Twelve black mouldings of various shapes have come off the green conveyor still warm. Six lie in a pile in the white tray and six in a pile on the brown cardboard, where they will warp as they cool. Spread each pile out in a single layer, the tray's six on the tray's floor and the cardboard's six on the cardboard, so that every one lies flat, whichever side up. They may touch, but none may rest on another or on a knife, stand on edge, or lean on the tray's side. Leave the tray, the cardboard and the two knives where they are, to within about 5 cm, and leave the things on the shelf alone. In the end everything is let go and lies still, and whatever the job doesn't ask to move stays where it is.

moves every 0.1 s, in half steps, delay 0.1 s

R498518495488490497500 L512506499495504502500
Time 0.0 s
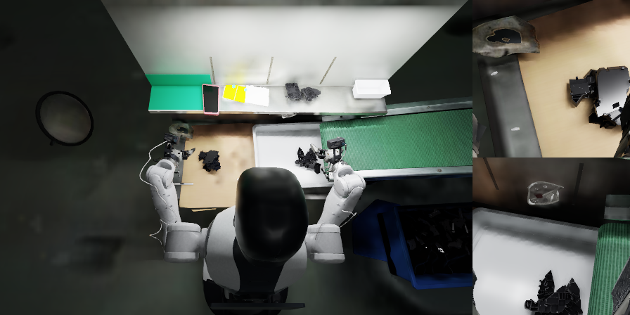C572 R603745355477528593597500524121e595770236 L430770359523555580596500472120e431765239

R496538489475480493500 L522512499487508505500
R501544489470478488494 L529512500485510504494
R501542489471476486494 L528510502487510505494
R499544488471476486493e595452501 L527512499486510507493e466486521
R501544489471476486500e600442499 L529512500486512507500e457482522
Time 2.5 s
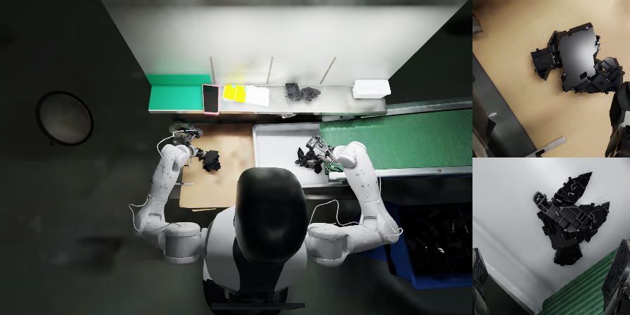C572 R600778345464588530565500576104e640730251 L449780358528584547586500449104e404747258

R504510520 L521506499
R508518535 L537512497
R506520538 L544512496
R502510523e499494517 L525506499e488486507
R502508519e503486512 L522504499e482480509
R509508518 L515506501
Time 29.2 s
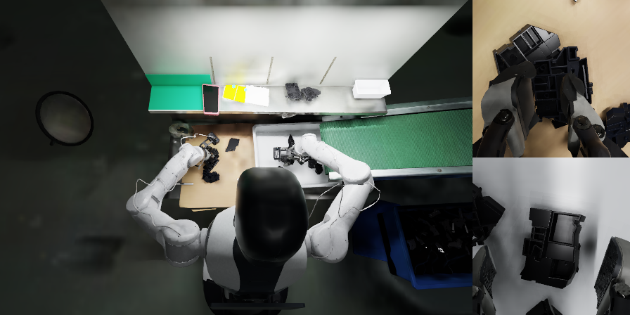C572 R571815353464593502506501600091e618707296 L464808359533588533570501428022e401734274

R522460506501516507506 L500480504503500499523
R541458502501528507506 L501472507502500496523
R540464504503524504500 L503474508504500497515
R539466501503524504507 L501476507504502497525
R546460502502530505506 L502472505504502497523
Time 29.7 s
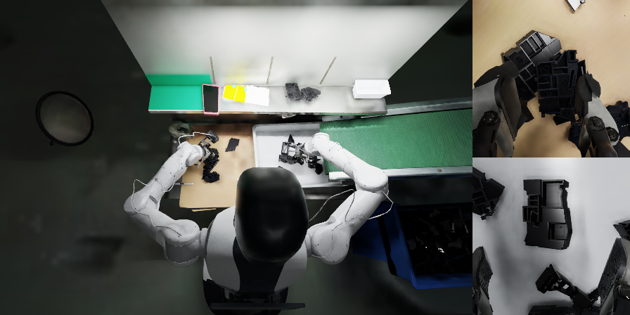C572 R578806353460591509524500597099e627702288 L464803360535587534569500428053e400732274

R542468504502524505500 L501476507504500497515
R536470504502522505507 L501476507504500497526
R538468500503524504506 L502478505504500497524
R541468502503524504500 L501476507504500497515
R522480501501514503500 L502484505
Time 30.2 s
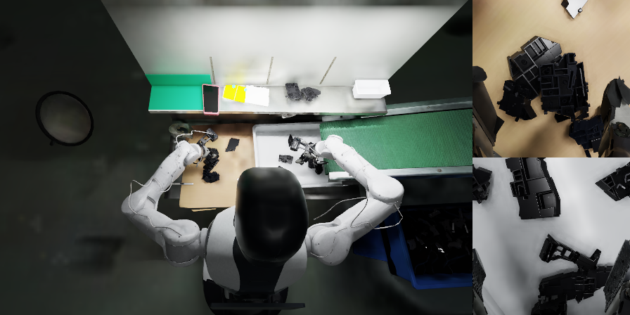C572 R589798354460590520545500589107e635699279 L464798361537585536570500428091e398731273

R517484501502512501506 L500486504501500498523
R517484501502512501506 L501488503501500498523
R520484500501512503500 L500488504503500499515
R516488503501510503500 L501490503
R514490502502508501500 L501490503
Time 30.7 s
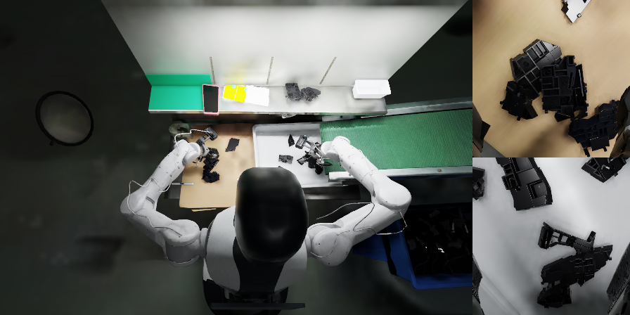C572 R593795354461589524553501585113e638699274 L464795362538585537570500428113e398730273

R511490501502506501500e510508483 L501490503
R511490501502506501500e509508482 L500492504
R510492502502508501500 L500492504
R509494500500506500500 L501492503501500498500
R504494502 L501494503
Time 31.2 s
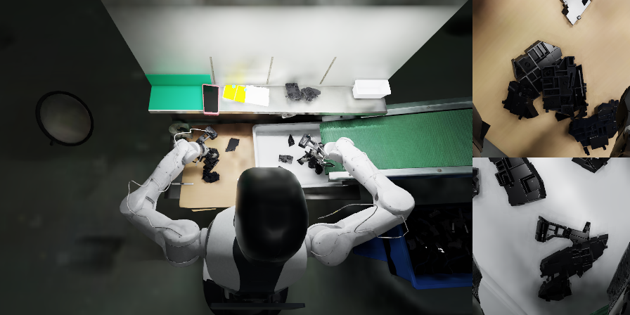C572 R596793354462589527558500581113e640699271 L464793362538584538570500428113e397730273

R501494503
R499496502
R498498504
hold
hold
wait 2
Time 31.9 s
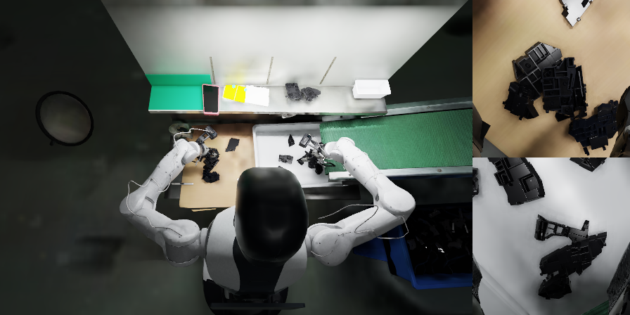C572 R596792354462588527558500581113e640699269 L464793362539584538570500428113e396728272

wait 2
R542472500 L492472461
R582444499 L483446419
R569454508 L486462440
R525482507 L498490477
L500500496
hold
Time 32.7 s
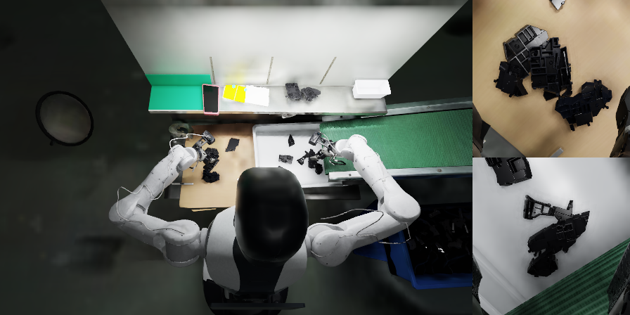C572 R607785354462588527558500581113e642698265 L463786352539584538570500428113e391724266

hold
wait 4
R496510498500516500500 L492512503499506502500
R491518496498532499500 L484524506498512504500
R485524489496536498493 L479532508496512505500
R485526489498536499493 L479530508496512505500
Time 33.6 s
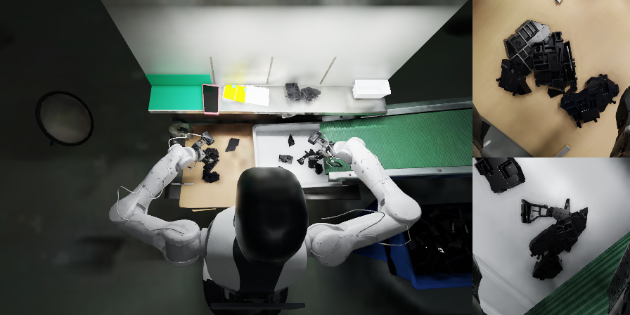C572 R606788355469589534573499569111e642699264 L460790353539585534565500424113e391724267

R486528487497536501490 L479530508497514505494
R485530484496534500494 L479530508498514504494
R486528487496534500492 L481530507496512503494
R484528486496534500495 L479530508496512505500
R484528488496536500493 L481530509497512505500
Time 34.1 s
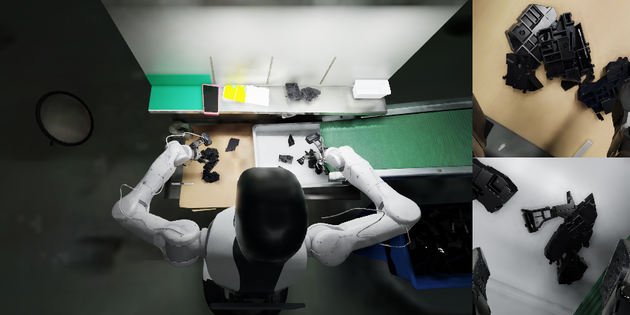C572 R604794353482589541592500540098e643701263 L454797354540588526555500416106e393726269

R481528489496534500495 L481530509497512505500
R482526491496534500493e494518517 L481530507496514505495
R482526491496534500495e493522519 L481528509497514505495
R480528491497534501493 L481528509497512505495
R481528489497534501495 L481530507498512504500
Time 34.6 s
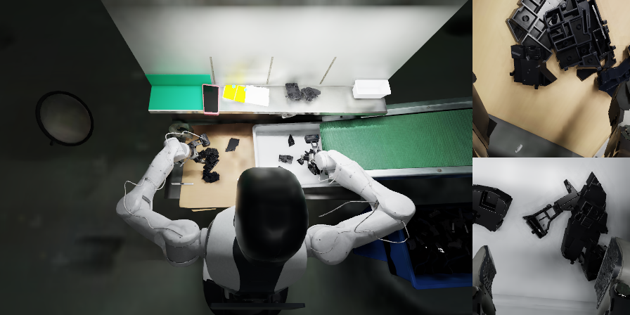C572 R602800352497590543600500507089e641704267 L448804356538590520545501411101e396728273

R481526489496534500492 L481530509498514504500
R482526491496534500494 L480530506497514505500
R481526493497536501492 L481530507497512505495
R484528492497536501495 L481530507497512505495
R483528490496534503493 L483532508497512505495
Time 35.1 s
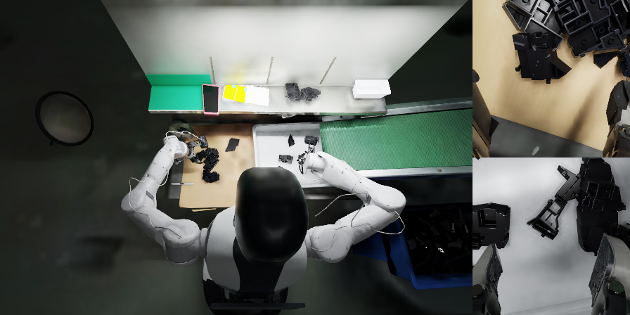C572 R599806350511591540597500474078e637708274 L443812357536592514533501406096e399729277

R483528490496536503495 L488534507498510504500
R485528491496536503493 L497536505499508502500e515496525
R486528493496534500495 L503536504e513494524
R494532499496534498493 L505532504
R494540504498534499495 L509530504
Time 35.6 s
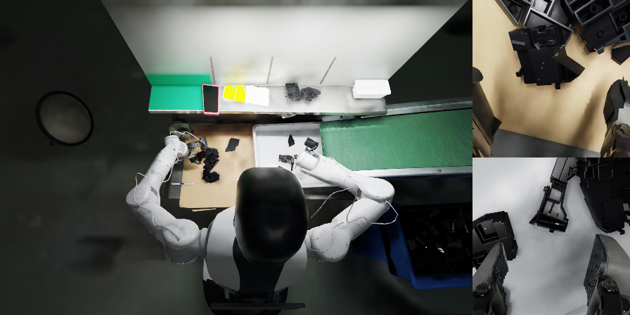C572 R596812348521592532582501443068e631712282 L442820359534593512528502404094e403730281

R502558505498524499500 L512528503
R506570510497510501500 L511528501
R507550508e473500529 L509520500e509492518
R506528501e478486527 L507516499e507488519
R506512507 L501514503
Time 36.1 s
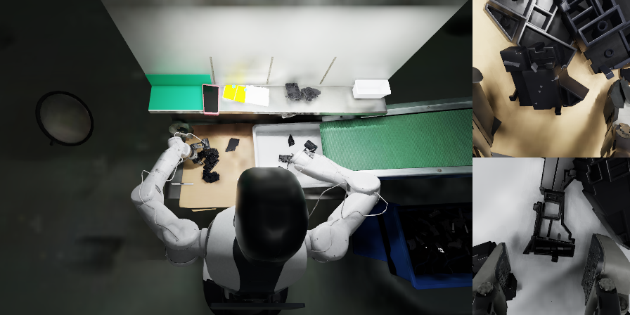C572 R597824350524593528576501435065e626716288 L444825359535593511528501404094e406731283

R505508504501500498460 L501510503499502502460
R498504499500500500460 L504504500499502502460
R497504496498500499460 L502500501500500500460
R497504496498500499460 L503500499500500500460
R497504496498500499460 L502500501500500500460
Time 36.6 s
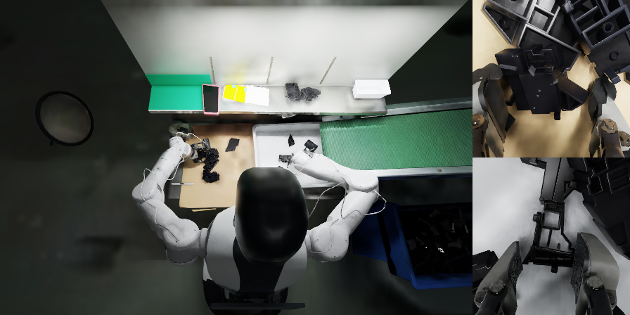C572 R598825351525592529576500435044e624714290 L444827360534593511528501404068e407731285

R497504496499500502460 L500500500500500500460
R495500497497484501490 L498494499
R492498498496468503490 L496484500
R494494499496462503490e497456512 L493478501
R499492502496464500490e494454513 L494476504e488476506
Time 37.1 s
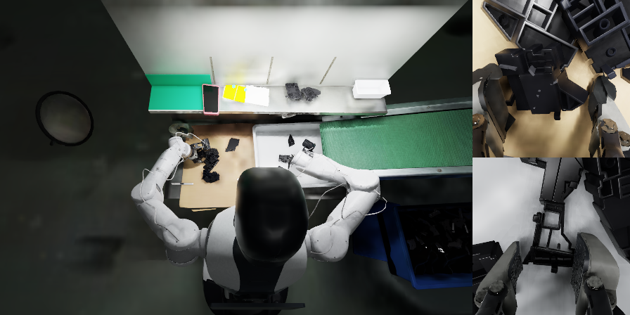C572 R596825351518593531584501446044e625712290 L444825359534593511528501404068e406730284

R499482506496462498490 L495478502e488474506
R493474510498462499490 L490478502
R493470510498474499490 L493484501
R493472510500484500490 L497488501
R493476510500490500490 L498492499
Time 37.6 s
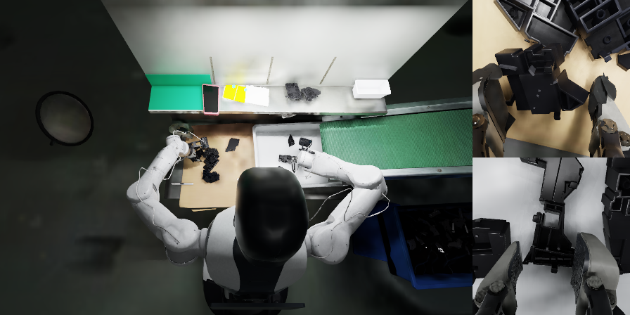C572 R595820352509594532596500474044e624702292 L442821359534593511528501404068e403725285

R495480506500492500490 L499492502e498484508
R497482507500494500490 L499494502e498480510
R495484506500494500490 L496494503
R497486507500494500490 L497496501
R496486505500494500490 L497494501
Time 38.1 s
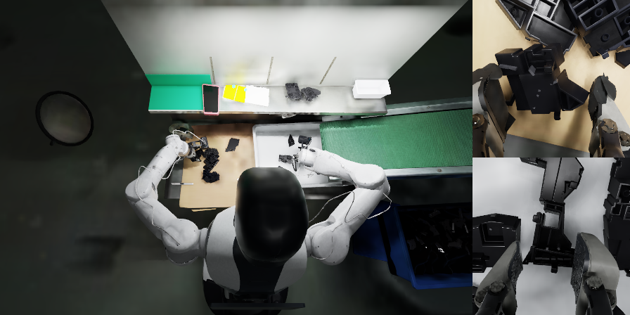C572 R594816353507595532598500479044e624699292 L442819360534593511528501404068e402723285

R497488505 L498496499
R496492503
R499496502 Le501492507
Le501492507
hold
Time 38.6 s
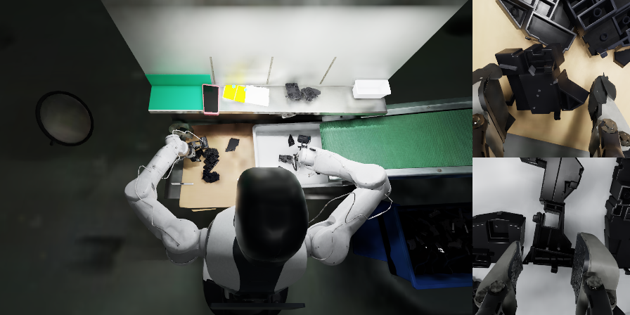C572 R593815353506595532598500480044e624698292 L442819359534593511528501404068e402722286

hold
hold
hold
hold
hold
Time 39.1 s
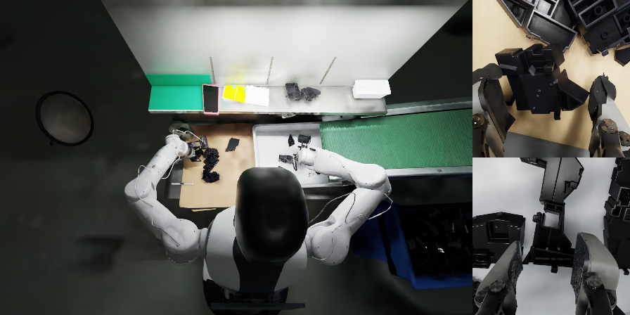C572 R593815354506594532598500480044e624698292 L442819359534593511528501404068e402722285

hold
R473500516500490500490 L490496484500494500490
R448498531503480499490 L480492468501490503490
R433496539504478500490 L472492460502488505490
R434498537504480502490 L479492459501488503490
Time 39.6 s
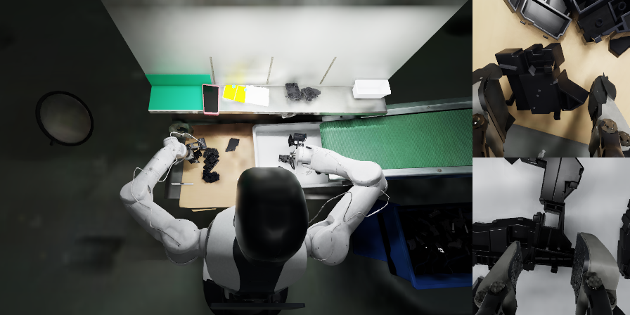C572 R585814358504594534600500491044e619698296 L438817355531594514534503406068e397719281

R434498537504478502490 L479492459501488503490
R436498536503478499490 L477494460500488504490
R436502538503480499490e465520523 L481504465501488503490
R433504539504480502490e464526521 L484514468501490503490
R438508533503482504490 L485518471501492503490
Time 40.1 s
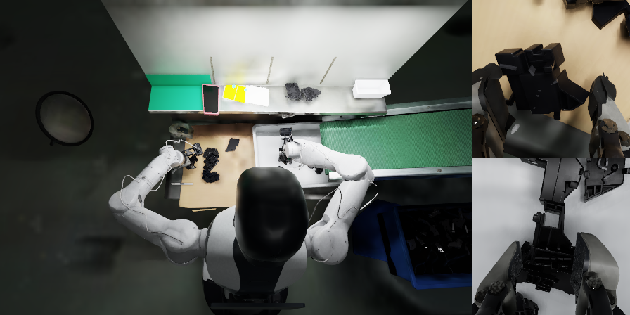C572 R570814368497593537600500510044e609701302 L433817347527594519544505410068e392717273

R461534521502488501490 L491532481
R479562512500494500490 L498546490
R491550500 L502534496
R497528496 L501520498
R499516502 L500516500
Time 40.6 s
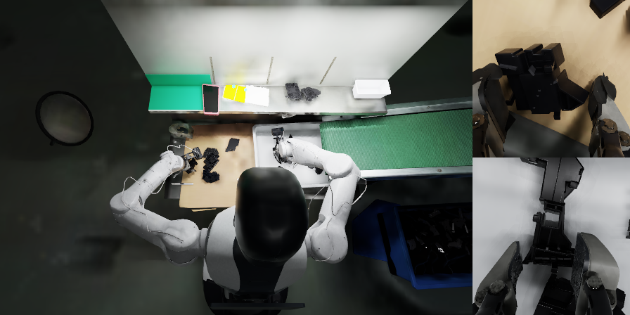C572 R564822371494593537599500516044e603707305 L432824345526594520546506411068e391718272

R498510499500500500522 L501512498498502499522
R496502498500500500522 L502504496498500499522
R505456498510498502523 L503466499503500493520
R512416497521496503508e570456469 L504434500507500486500
R538420494516492503520e580456458 L509432509508496488506
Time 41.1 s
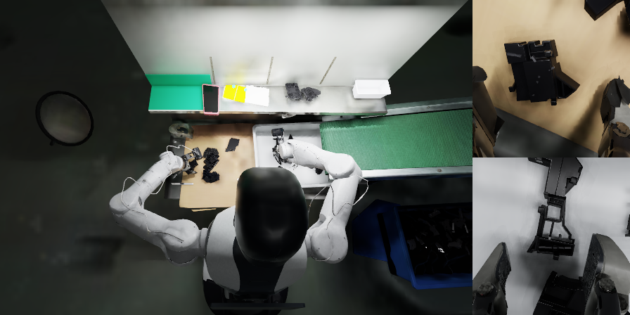C572 R566816371494590543598498517067e607704303 L433819344531593521546505411089e391717271

R548448483505486504517 L524446511505492489505
R560464480502486501511 L532454508502490490500
R564468482502486501519 L529456509503488493507
R565468480500486500518 L535458510503488493507
R566468482500488500512 L538462509503488493505
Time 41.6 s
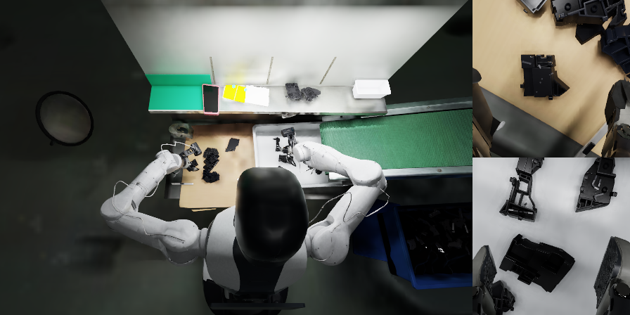C572 R579806366486589544595500531099e622695293 L440808346536589527555503417100e388712267

R563466483502486501515e552486445 L537460511503488493508
R564464482502486501513e551490442 L537460511503488493507
R557468483501490503508 L534462512503488493500e499504493
R535478492 L522476506503492495500e499506493
R549466485502490501500 L531470506503488493507
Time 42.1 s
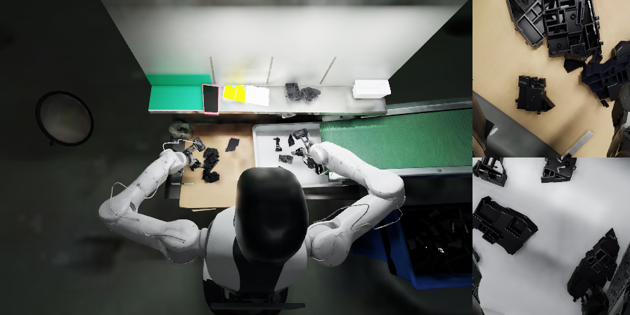C572 R592799362481589542591500541113e632691281 L448799349538586534564502423107e387711266

R567448476502480501500 L544456510502482490507
R556462489502492501500 L536464508503490493500
R520484500e513506477 L514486504
Re505508494
hold
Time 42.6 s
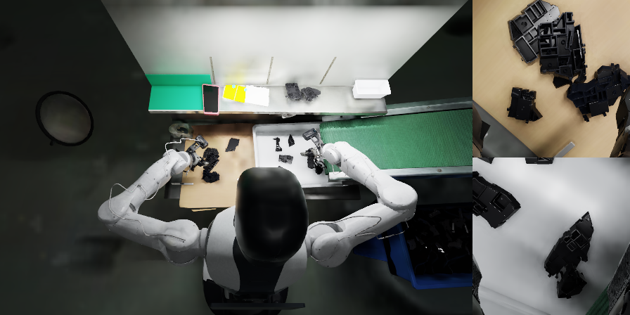C572 R601792359477588541587500549113e638690272 L453793350539584538570500428114e387711266

hold
hold
R539474487 L540472510
R578444475 L579444520
R561456487 L571452518
R520480500 L527480508
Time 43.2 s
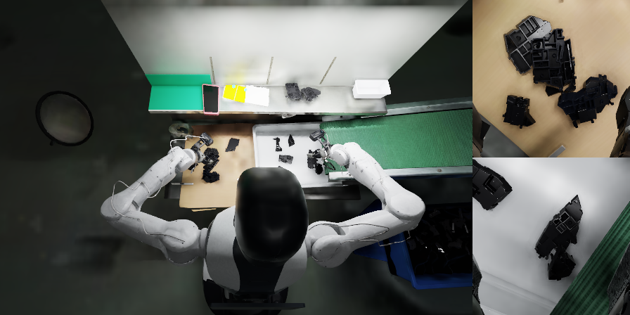C572 R611786356477588541588500548113e641691265 L463786352539584538570500428114e389713269

hold
hold
hold
hold
R493512488494486493481 L496518498496500505495
R485524475488472488481 L495536497492500507495
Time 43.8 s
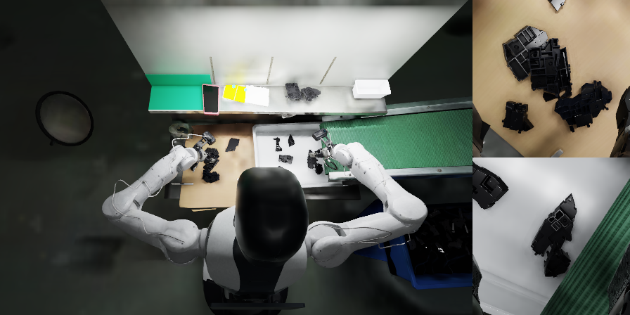C572 R610786355477589539586500552108e641690265 L463787352538585538570501428112e390714271

R481530471487468485468 L495546497491500509491
R482532472488468483478 L492548498491500509494
R483534470488468483470 L493550497489500508491
R486534469489468481480 L493550497489500508494
R491536467489468481474e489504524 L493548497491502509491
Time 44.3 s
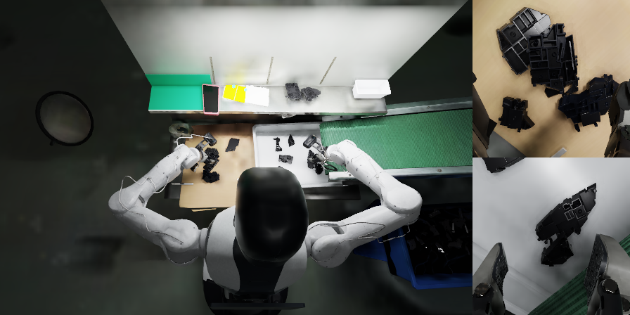C572 R606793348481595524567495574061e638688271 L461799352531590531570500429099e393717275

R491536467491468482483e490506522 L494548495491502509494
R492536470492468483479 L494548495489500508491
R494536471493468481486 L494548495489500508494
R499540469494468480481 L495546497492500507493
R500540467496468480488 L496544498495500506500e520528509
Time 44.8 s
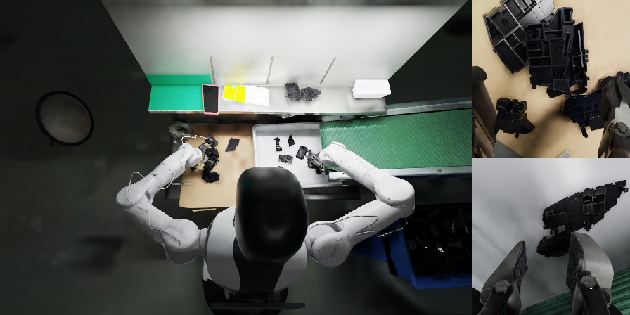C572 R606802340493599514542490590029e634688277 L459810352524594524570500428087e397722279

R501542465496468480483 L500542500496500505500e519528507
R500542467496468480488 L506540501
R503552466498470481487e491522518 L507536503
R506562468500470482492e493532519 L507534503
R512570475498484490500 L507532503
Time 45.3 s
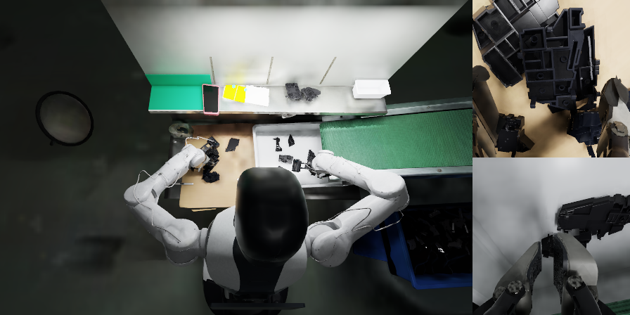C572 R608814333508599513513486598004e631691283 L459819353522595523570501429085e401727281

R515568487499494497500 L507530503
R515548496 L506522501
R505530498 L504518500
R499520502 L506518501
R496510503 L505514498497502501460
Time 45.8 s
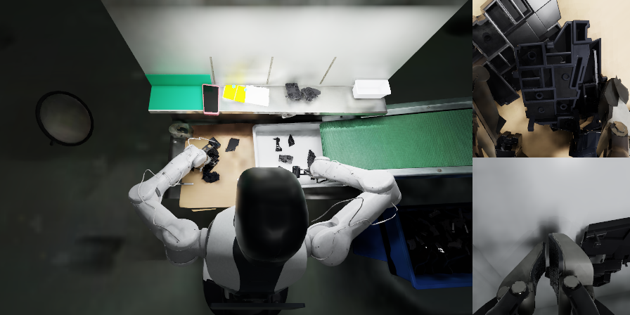C572 R610825331508599513511486598003e630697286 L460824354522595523570501429085e404729283

R497504501 L504506497497502501460
R496500503 L501502498500500500460
R496500503 L497504496499500502460
R496500503 L497504496499500502460
R496500503 L497504496499500502460
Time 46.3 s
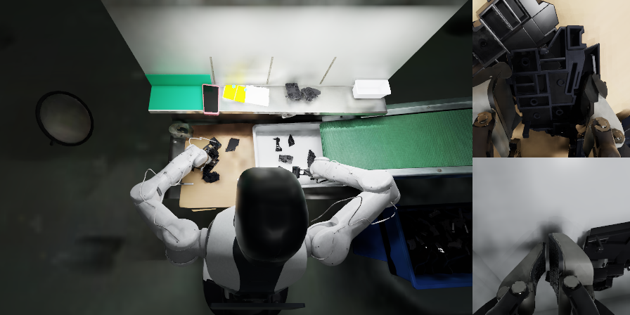C572 R610825331508599513510486598003e629697286 L461824354522595522570500428055e404729283

L497488496
L497474496
L501464503
L504474506
L504478506
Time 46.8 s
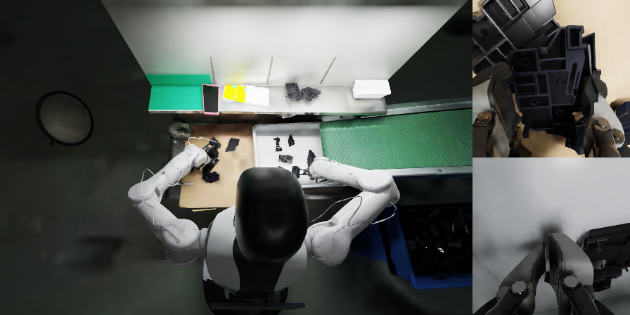C572 R610825331508599513510486598003e629697286 L460820353521595521570501428055e403728283

L503478504
L504476506
L504478506
L502478505
L501478507
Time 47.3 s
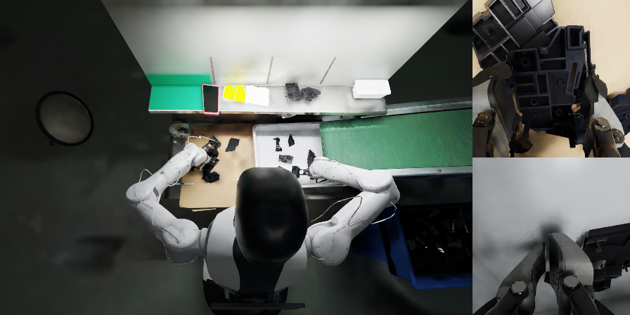C572 R610825331508599513510486598003e629697286 L460817353521596521569500428055e402727283

L501480507e496502494
L504486506e498504495
L505492503
L504496502
L504496502
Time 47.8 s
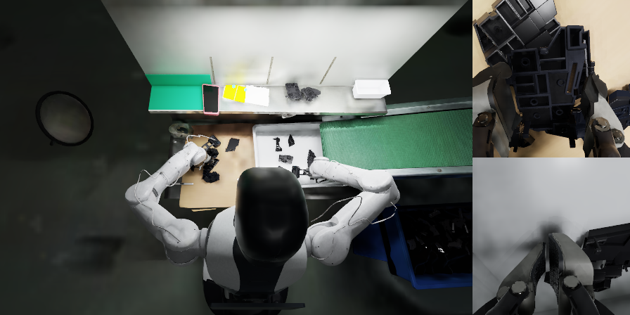C572 R610825331508599513510486598003e629697286 L460815354521595521570501428055e402727282

L503496504
L503494504
L503496504
L502496501
hold
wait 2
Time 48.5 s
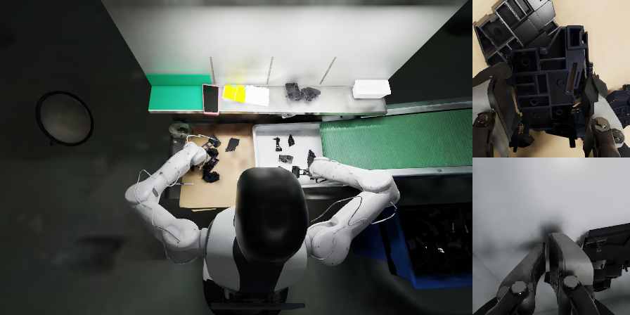C572 R610825331508599513510486598003e629697287 L461814354521595521570501428055e403727283

hold
R498500510 L530500497
R495500520 L561500493
R496500522 L570500491
R497500521 L567502490
R494502522 L570502489
R495500520 L568502488
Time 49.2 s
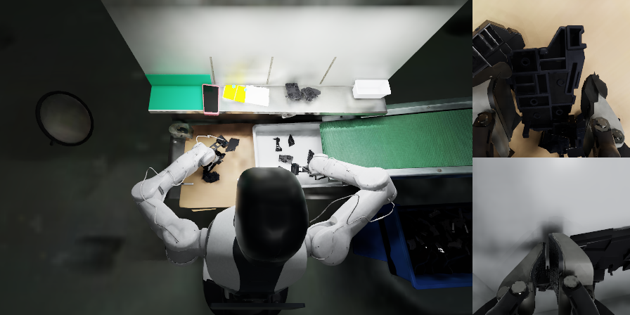C572 R609825337508599513511486598003e627698289 L476814352521595522570501429055e408730286

R495500520 L567502490
R496500522 L569502490e540528514
R494500522 L567502490e537528511
R494500522 L565512489
R493502525 L567522490
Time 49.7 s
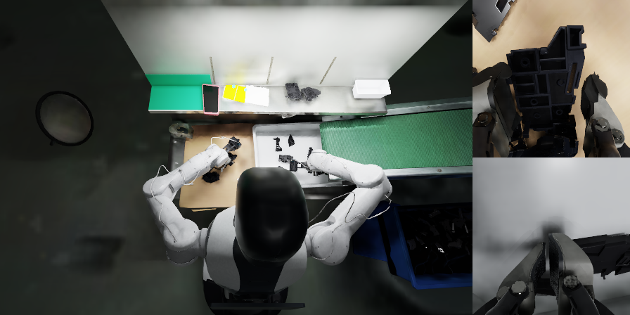C572 R607825342508599513510486598003e624699292 L492814351521595522570501429055e417736290

R495500520 L550520488
R496500522 L524538491
R494500526 L505560498
R493500528e492514507 L502554492
R495500520e496514505 L499534493
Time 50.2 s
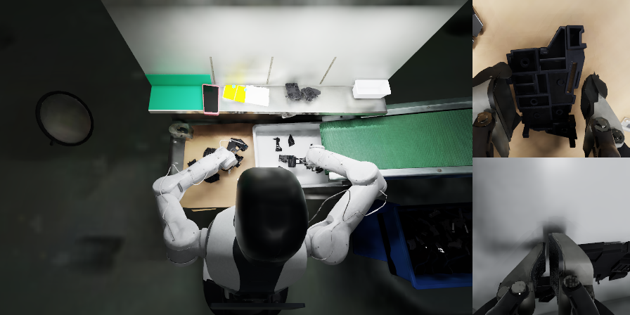C572 R605825349508599513510486598003e621700294 L498824350522595522570501428055e423739291

R499496502 L501512498500502500522
R502492490 L500504496500502500522
R493458488496504514505 L500466496505500494520
R485426491493508528505 L497434496510500487505
R491416500498514532524 L477424498513502486509e437486466
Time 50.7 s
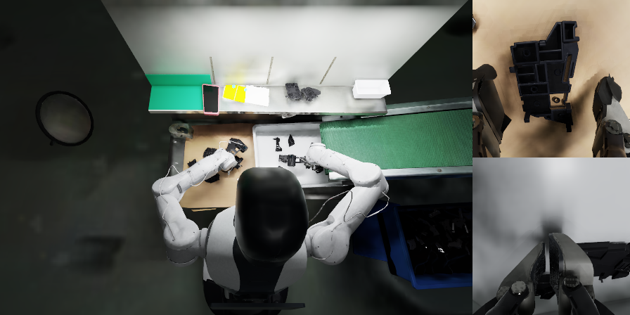C572 R603818346499600509514491599004e625699290 L498818350526593525570500428076e419739289

R497424501501518531523 L457432493512504488509e432484457
R505436498501520531540e550496435 L442442486509506491515
R509440500503520532532e549504433 L438444486507506490511
R510442498505520531540 L437446488509506491516
R510442498505520531535 L434446489508506493511
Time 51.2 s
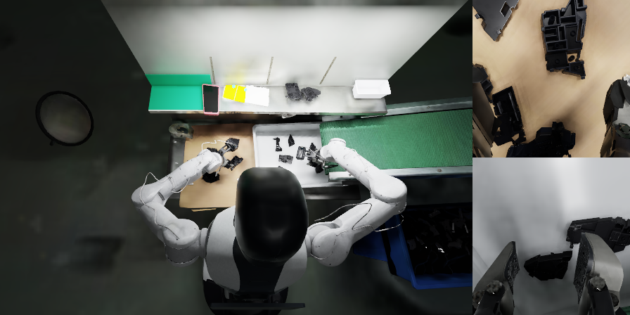C572 R603802346473595513531496595061e636696276 L485802348536588532566500425098e403731279

R508442497506522529540 L435446487506506492516
R512444497508522530538 L434446491509506491511
R506466496505512518525 L459470494506502496507
R504488500502504505511 L485494495
R497496501 L503502495
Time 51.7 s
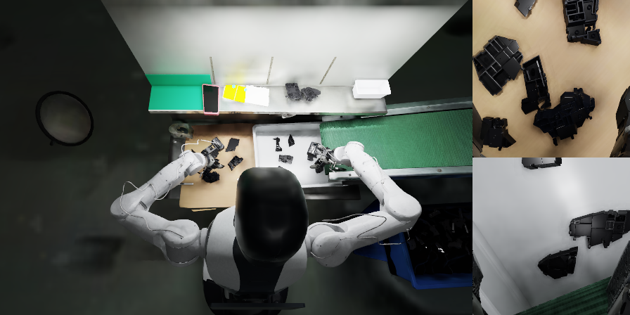C572 R605793345458588520544500590113e641696266 L473793346542584535563501423114e391721269

hold
hold
R507470541 L460478492
R513444581 L418452486
R510456567 L435462496
R507488523 L478486501
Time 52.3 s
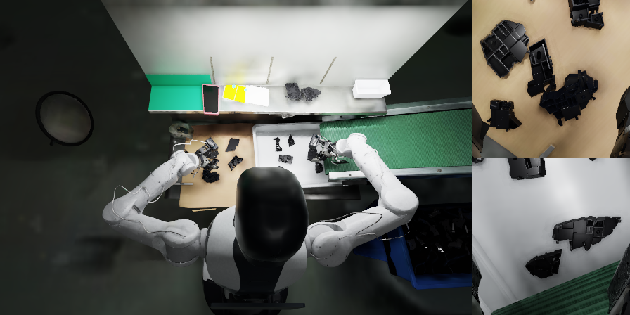C572 R606785356457588521543500590113e639694271 L463787344541584535564501423114e388716265

R504506495 L504498497
R502504496
R502504496
R502504496
R502504496
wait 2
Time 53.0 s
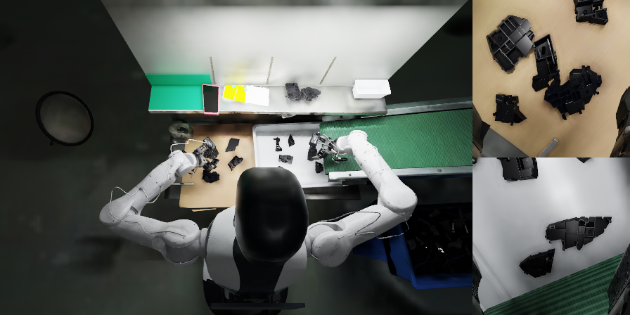C572 R606785355457588520543500590113e639693272 L463787344542584535563501423114e388715264

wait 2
R490492498501504503500 L505512498496516503488
R479482497504508506500 L509524495495530506488
R474474499506510510500 L508532497494534508479
R474474499506510510500 L509532495495534511486
R474474499506510510500 L510530498495534511479
